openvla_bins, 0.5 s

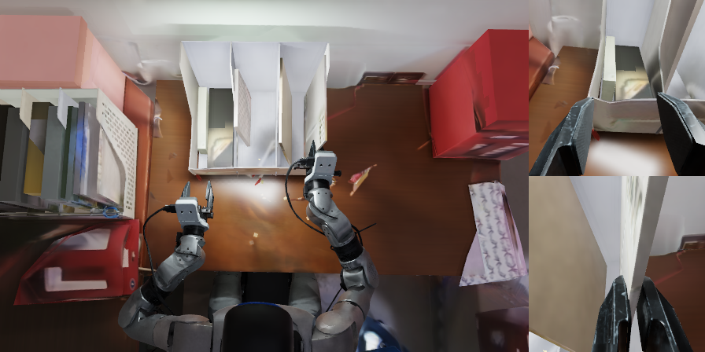R 126 -79 1040, 0 -90 44, 99 4 9, 5. L -160 24 1037, 4 -90 43, 99 -1 -11, 45. Camera 1176, 0 -19 -98

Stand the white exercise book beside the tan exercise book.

128 130 137 127 128 129 0 128 128 128 128 128 128 141
